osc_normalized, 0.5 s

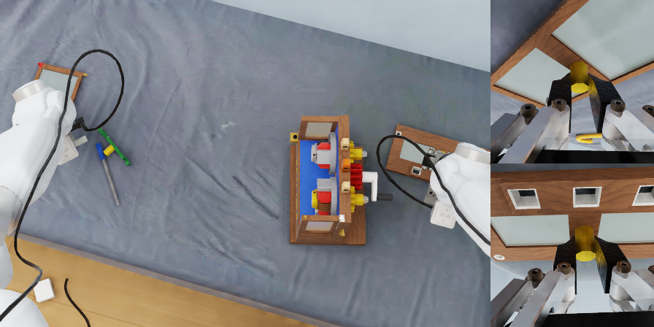R 660 -191 21, 49 -2 -87, 3 100 0, 16. L 544 620 24, 35 37 -86, -72 70 0, 15. Camera 85 59 1417, 31 9 -95, 27 -96 0

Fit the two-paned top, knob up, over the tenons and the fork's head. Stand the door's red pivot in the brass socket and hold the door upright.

[0.000, 0.001, 0.150, -0.003, 0.000, -0.001, 1.00, -0.004, -0.004, 0.148, 0.000, 0.000, 0.000, 1.00]
